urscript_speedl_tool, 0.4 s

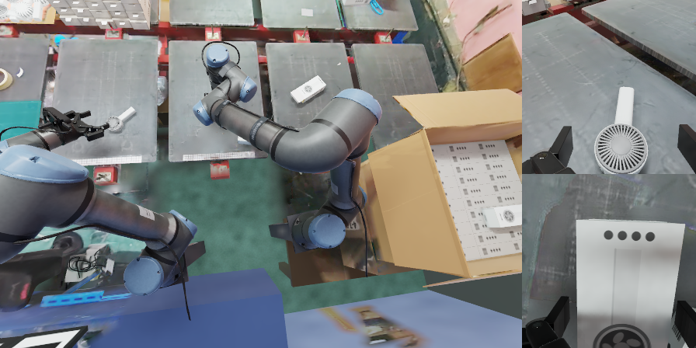R -72 922 536, 0 100 -1, 97 0 23, 88. L -559 886 430, 45 55 70, 84 0 -54, 88. Camera 986, 11 97 24, 99 -11 0

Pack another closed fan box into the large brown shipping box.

speedl(in_tool([0.000, 0.000, 0.003, 0.00, 0.01, 0.00]), a=5) # right
rq_move(122) # right
speedl(in_tool([0.000, 0.000, 0.000, 0.00, 0.00, 0.00]), a=5) # left
rq_move(0) # left
